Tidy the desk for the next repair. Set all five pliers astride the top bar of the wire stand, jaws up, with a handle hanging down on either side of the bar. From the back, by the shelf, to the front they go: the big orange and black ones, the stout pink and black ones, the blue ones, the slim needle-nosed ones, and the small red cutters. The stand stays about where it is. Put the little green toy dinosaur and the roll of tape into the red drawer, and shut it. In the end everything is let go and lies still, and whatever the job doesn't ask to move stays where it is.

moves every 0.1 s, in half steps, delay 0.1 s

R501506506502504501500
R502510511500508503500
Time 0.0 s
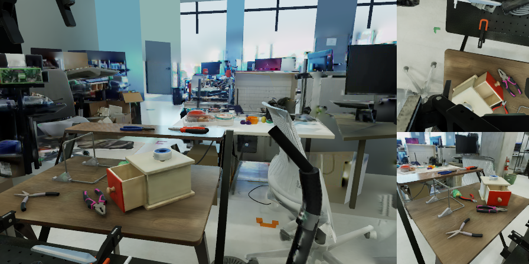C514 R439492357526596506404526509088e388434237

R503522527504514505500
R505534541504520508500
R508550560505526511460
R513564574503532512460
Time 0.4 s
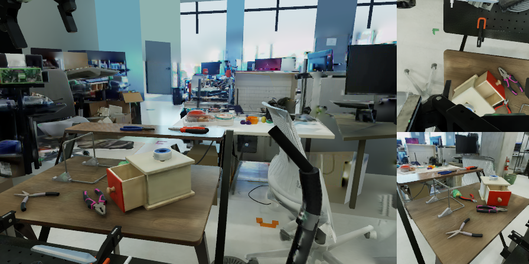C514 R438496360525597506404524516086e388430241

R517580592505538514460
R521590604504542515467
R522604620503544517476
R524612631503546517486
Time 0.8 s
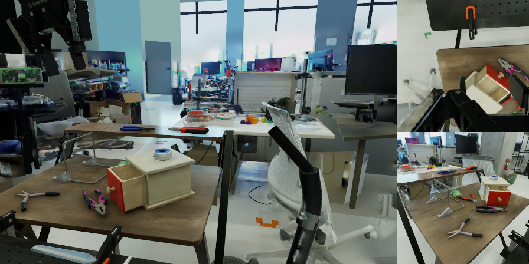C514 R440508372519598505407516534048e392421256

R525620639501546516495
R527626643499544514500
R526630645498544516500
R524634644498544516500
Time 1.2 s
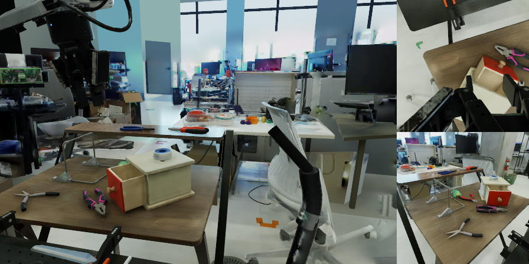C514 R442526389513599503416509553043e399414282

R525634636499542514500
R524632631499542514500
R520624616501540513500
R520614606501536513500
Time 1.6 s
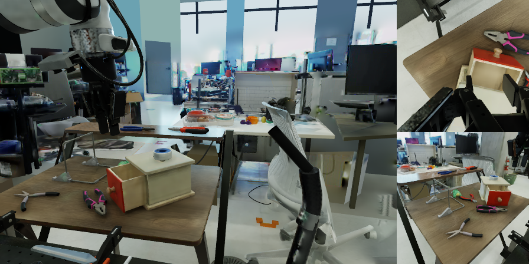C514 R445545405507600500427505568043e409415308

R516598591502532511500
R514584579503528510500
R511566563501524508500
R511552550503520507500
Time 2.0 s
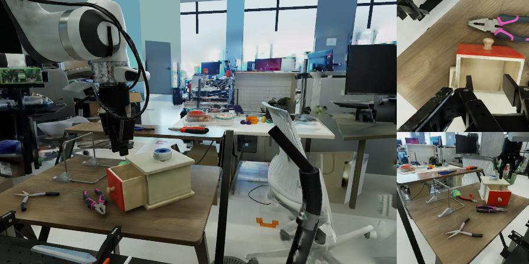C514 R446559414502600499437503577043e416421324

R509536539504516505500
R508524530505512504500
R506512522503508502500
R505504516503506502500
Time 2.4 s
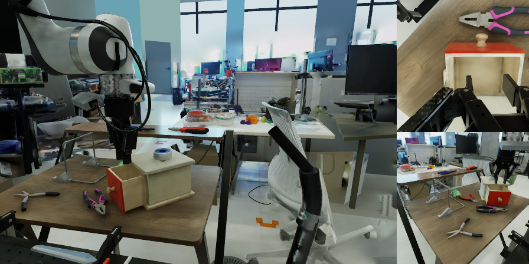C514 R446564417501600498441502580043e418424330

R504500515503506502500
R505500514
R503500512
R505500511
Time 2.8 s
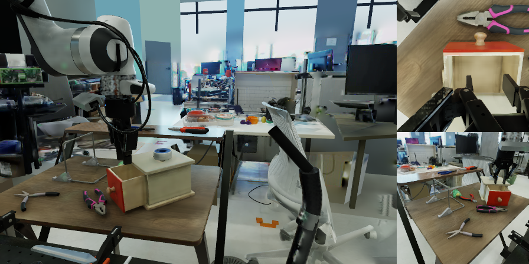C514 R447564418500600499441501581043e419424330

R503500510
R501502508
R498502506
R498502503
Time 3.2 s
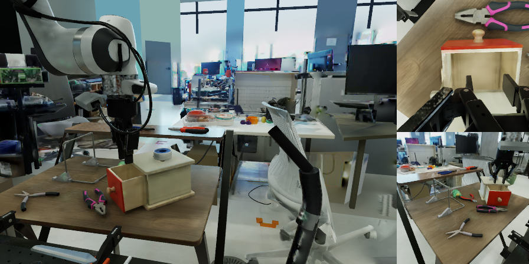C514 R447564419500600499443500582043e419425331

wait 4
R500500497
R501502496
R500510493
R501518491
R500530490500498500500
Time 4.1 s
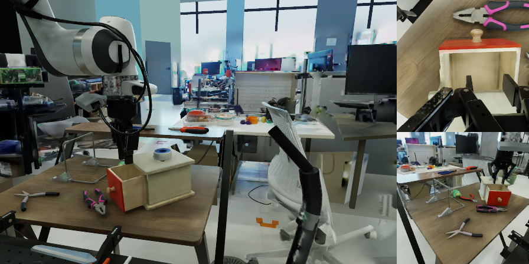C514 R447564419499600500443500582043e420425332

R499540487
R495546484
R491548481
R486542478
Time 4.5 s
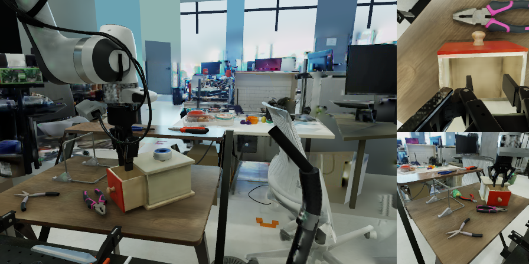C514 R447570418499600500443499582043e421427334

R480536476
R474524474
R470514473
R470506473
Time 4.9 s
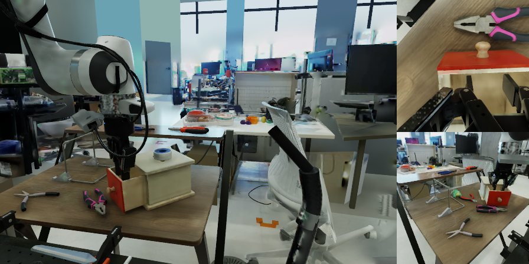C514 R444575416498600500443499582043e421428335

R472500474
R476496475
R480492476
R486490478
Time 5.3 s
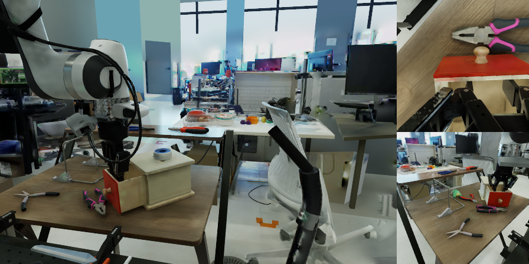C514 R441577415498600500443499582043e421428336

R491488481
R494486481
R493486483
R495486484
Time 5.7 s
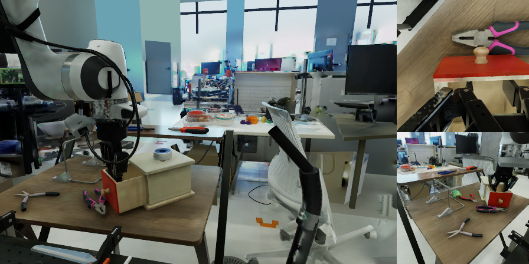C514 R440577414498600500443499582043e420428335

R495488484
R496492485
R499496487
R500500493
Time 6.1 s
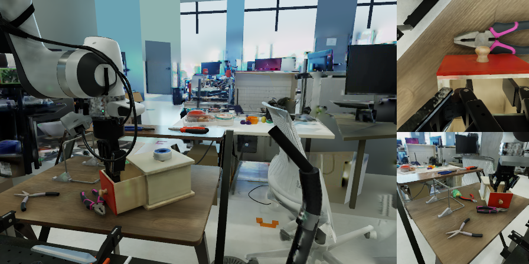C514 R439575412499600500442499582043e419426334

R502502497
R503504500
R502504501
R502504501
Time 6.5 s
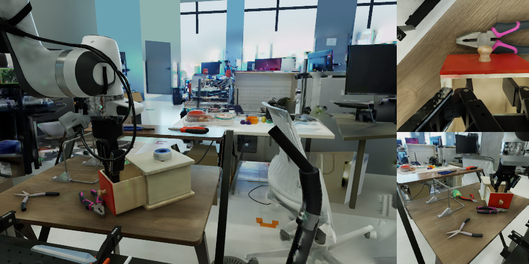C514 R439575412500600500442500582043e419426333

R502504504
R502502504
R502502504
R502502504
R502502504
R502502504
R502500504
R504498505
R507488507
R507480510500498500500
R506464519501494498500
R506452526504490498500
R503440544508486496528
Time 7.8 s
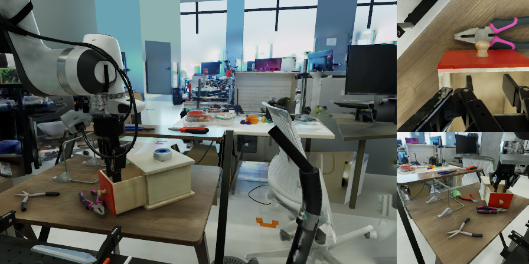C514 R441573414500600501441499581043e418426333

R499432556509482494528
R494432577510476493525
R489434593513474492516
R484446614515470489507
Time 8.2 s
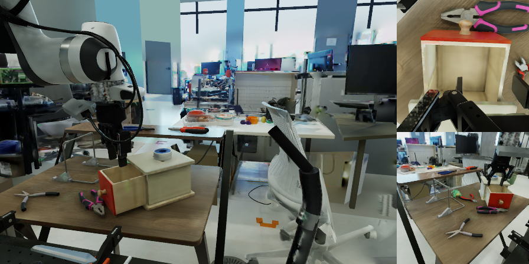C514 R441564425504600508434497575071e417425332

R482458630517466487500
R481484649518464486500
R481508666519462487500
R484534671521464485500
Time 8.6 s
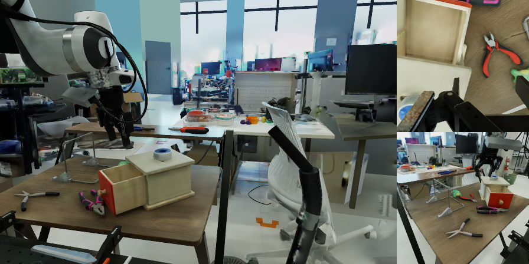C514 R437557444510598518423496563071e416429337

R487552671521464485500
R492560657521468485500
R493562646518470486500
R497556626517474487500
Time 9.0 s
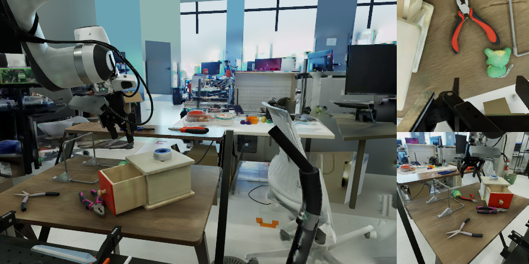C514 R434564464513595527414497550071e416439349

R499550610517476487500
R500540589514480491500
R503534571511484491500
R503524554510488493500
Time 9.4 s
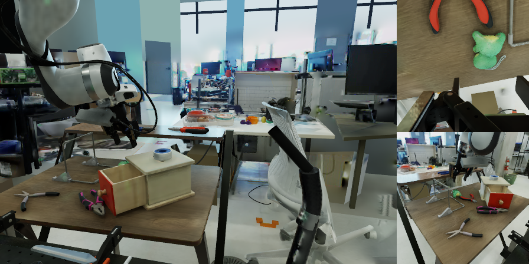C514 R433572475515593533409500542071e415448357

R503516540509490494500
R502506528507492497500
R502500521506494499500
R503496520506494499500
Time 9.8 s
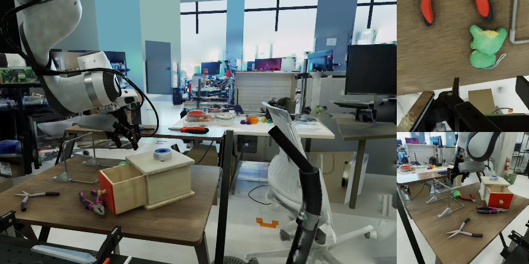C514 R433574478516592535408501540071e415452360

R503496517506496499500
R503496517506496499500
R503498512
R501500508
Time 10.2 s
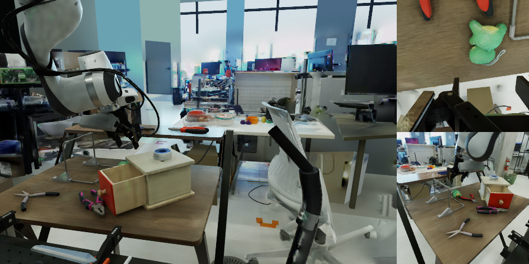C514 R434574480516592537408501539071e415453360

R499502504
hold
hold
hold
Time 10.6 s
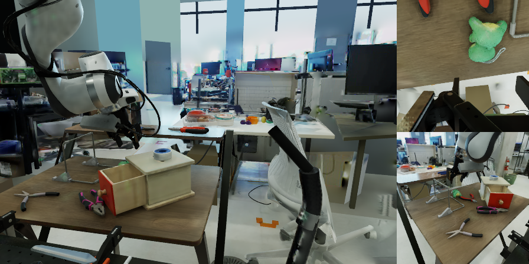C514 R434574481516591537408500538071e415453360

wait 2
R500502497499500502500
R498504496496500502500
R496512495492502504500
R496518492488502506500
R493532490481504509500
R491542489480504510500
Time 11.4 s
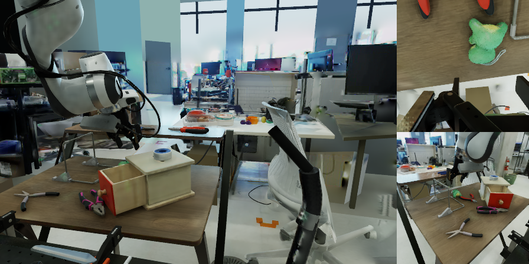C514 R433576480515593535408501538071e415455361

R493552490480504510500
R494560491480504510500
R495562494484504508500
R495560496487502508500
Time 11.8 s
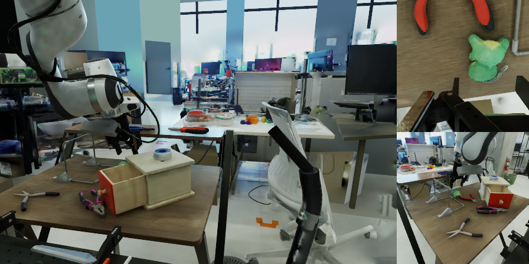C514 R433583479513595527408501540071e416459363

R497550498491502506500
R497542498493502507500
R497528498494502505500
R498516499495502506500
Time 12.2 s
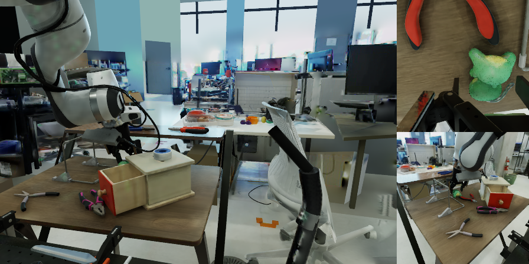C514 R433591478512596525408501540071e417464365

R498506499496502505500
R497502498496502505500
R497500498496502505460
R495500496496502505460
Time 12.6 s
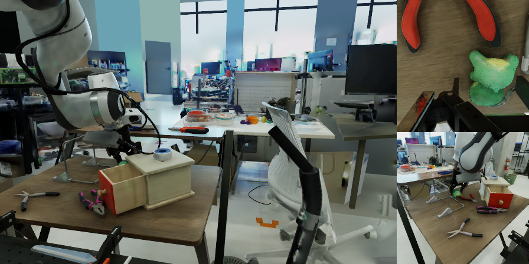C514 R433592479512596525408501540068e417465366

R495500496496502505460
R496500495495502504460
R499500494496500502460
R500500497496500502462
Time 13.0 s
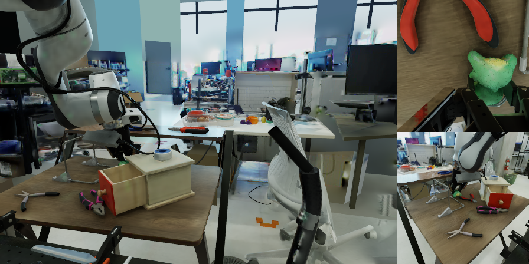C514 R432591478511596524409500540035e418465365

R500502497499500502466
R500502500500500500466
R500502500500500500466
hold
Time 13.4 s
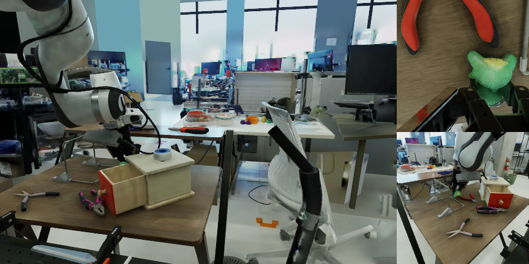C514 R432592478510597524409500540035e418465365

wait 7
R500494500
R498490499
R499474494
R499458487499504502490
R500430473496508502490
R502408457495510504490
R503382431494514505490
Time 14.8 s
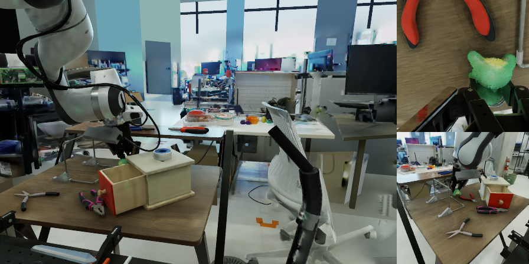C514 R432586479510597524409499542035e418461363

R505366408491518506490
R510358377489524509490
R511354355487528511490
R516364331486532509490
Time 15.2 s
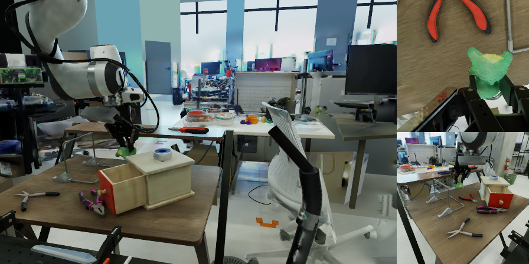C514 R434568471508598520413497549027e418447355

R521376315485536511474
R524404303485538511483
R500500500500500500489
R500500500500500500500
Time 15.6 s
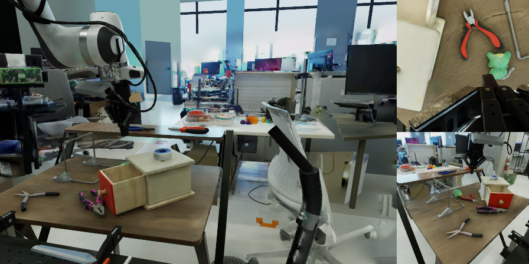C514 R439553452505599513420496560000e418434344

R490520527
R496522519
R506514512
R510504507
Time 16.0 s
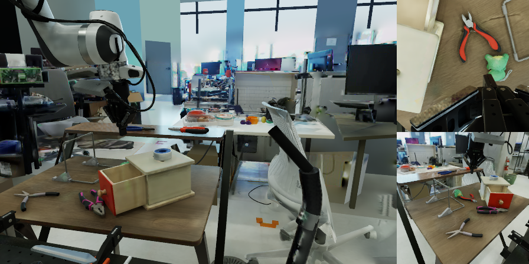C514 R436555455504599513419495559000e418433343

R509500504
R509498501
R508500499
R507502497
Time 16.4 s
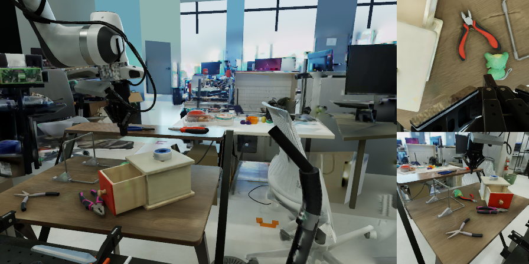C514 R437555456504599513419496558000e418434344

R505502496
R504502498
hold
hold
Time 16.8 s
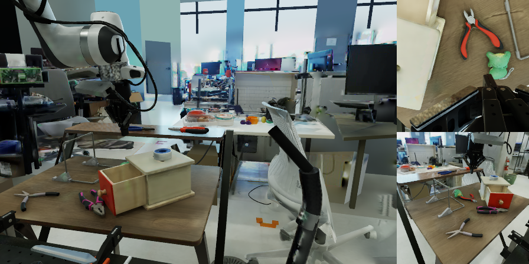C514 R438555456505599513419496558000e418434344

hold
hold
R498506506
R495510514501498498500
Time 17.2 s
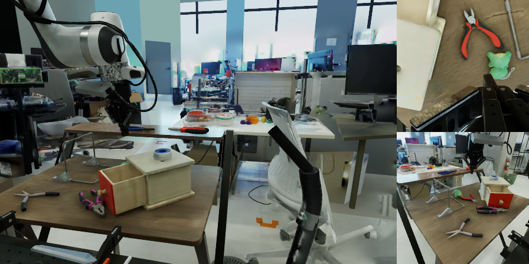C514 R438555456505599513419496559000e418434344

R494522528502494497500
R492532546502492497500
R488546561502490497540
R487558572504488495540
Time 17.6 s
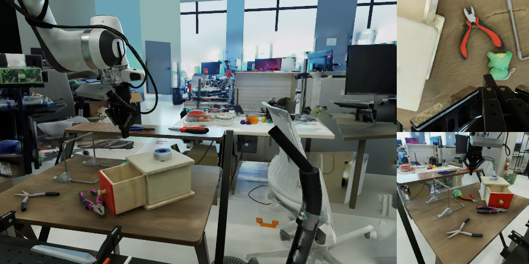C514 R437559458506599513418498557004e419437347

R489566581504486495540
R491570585505486494540
R493570584505486494540
R495566582503486492540
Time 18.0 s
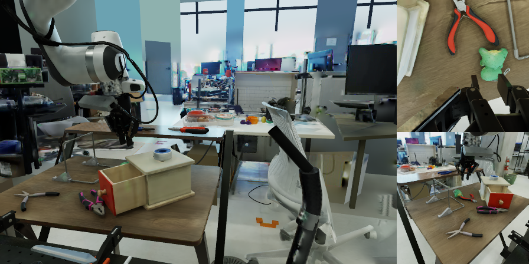C514 R435568467508599515415499552039e419446354

R496556571502486494532
R497548562504488495523
R500532547502490497514
R503522534502490497505
